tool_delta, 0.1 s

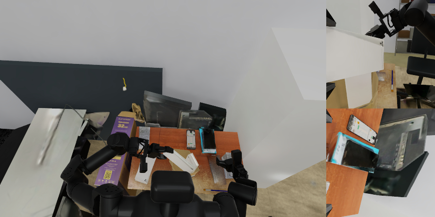R 388 1113 427, -13 56 82, 98 -6 20, 107. L 46 1028 396, 92 38 -6, -38 92 -3, 83. Camera 1310, 1 82 57, 100 -1 0

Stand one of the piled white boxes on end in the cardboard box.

L495456518479510539458
